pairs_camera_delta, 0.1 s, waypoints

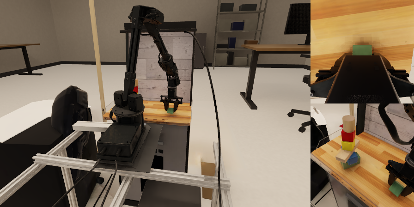R 70 21 821, -1 95 32, 94 11 -32, 28. Camera 341, -1 -94 -35

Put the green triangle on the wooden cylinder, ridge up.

position x=-11 y=-53 z=-13 rotation rx=+1.0 ry=+0.2 rz=-1.1 grip=-11
